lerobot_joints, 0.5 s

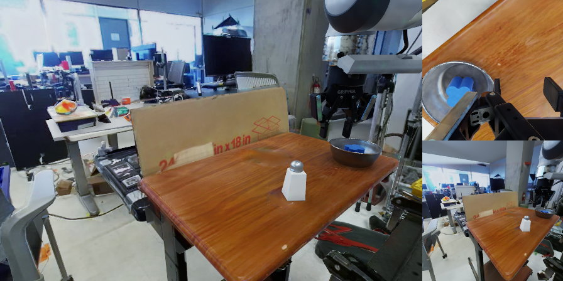R joints 14 15 -24 -135 10 151 14, 503 -118 94, 2 0 -100, 55 84 1, 54. Camera 260 419 263, 76 -55 -34, -59 -81 -1
{"j1.pos": 13.7, "j2.pos": 14.6, "j3.pos": -24.2, "j4.pos": -135.5, "j5.pos": 10.0, "j6.pos": 150.6, "j7.pos": 13.6, "grip.pos": 61}

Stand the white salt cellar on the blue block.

{"j1.pos": 21.0, "j2.pos": 9.1, "j3.pos": -24.1, "j4.pos": -139.1, "j5.pos": 4.0, "j6.pos": 147.8, "j7.pos": 26.6, "grip.pos": 67}
